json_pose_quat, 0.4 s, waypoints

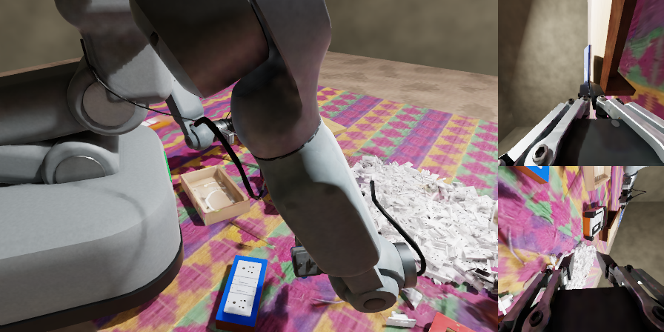R 344 -326 170, 37 77 -51, 4 54 84, 44. L 443 384 148, 91 41 1, 0 2 -100, 4. Camera -5 -793 663, 28 81 -51, 95 -32 0
{"right": {"position": [0.344, -0.326, 0.170], "rotation": [0.155, 0.107, 0.863, 0.468], "gripper": 0.044}, "left": {"position": [0.443, 0.384, 0.148], "rotation": [0.600, -0.587, 0.390, -0.378], "gripper": 0.004}}

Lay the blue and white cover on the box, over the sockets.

{"left": {"position": [0.443, 0.338, 0.178], "rotation": [0.548, -0.543, 0.475, -0.424], "gripper": 0.000}}
